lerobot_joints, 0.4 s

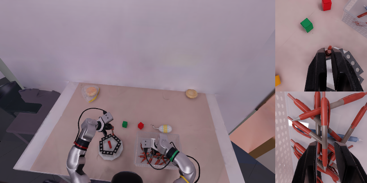R joints -91 -55 80 5 28 43 70, 312 -113 68, -1 21 -98, 100 1 -1, 23. L joints -89 59 -47 28 -33 57 -67, 397 148 195, 40 -52 -75, -79 -61 0, 8. Camera -46 -31 991, 68 3 -73, 6 -100 1
{"right_j1.pos": -90.6, "right_j2.pos": -54.8, "right_j3.pos": 79.9, "right_j4.pos": 5.1, "right_j5.pos": 27.9, "right_j6.pos": 42.7, "right_j7.pos": 69.6, "right_grip.pos": 28, "left_j1.pos": -89.3, "left_j2.pos": 59.5, "left_j3.pos": -47.5, "left_j4.pos": 27.8, "left_j5.pos": -32.6, "left_j6.pos": 57.0, "left_j7.pos": -66.5, "left_grip.pos": 9}

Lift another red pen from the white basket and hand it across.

{"right_j1.pos": -87.9, "right_j2.pos": -52.4, "right_j3.pos": 80.2, "right_j4.pos": 6.2, "right_j5.pos": 27.6, "right_j6.pos": 42.1, "right_j7.pos": 66.4, "right_grip.pos": 27, "left_j1.pos": -87.2, "left_j2.pos": 59.6, "left_j3.pos": -46.2, "left_j4.pos": 27.4, "left_j5.pos": -33.7, "left_j6.pos": 55.8, "left_j7.pos": -65.6, "left_grip.pos": 0}
